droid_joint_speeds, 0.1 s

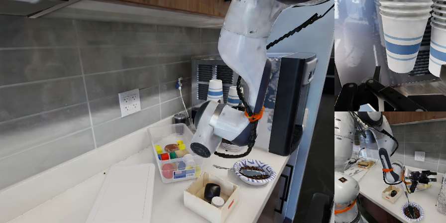R joints 7 23 -11 -138 -107 88 162, 487 -292 262, 21 -96 18, 98 21 -1, 86. Camera 100 482 512, 67 -67 -32, -71 -70 -4

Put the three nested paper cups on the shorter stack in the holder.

done
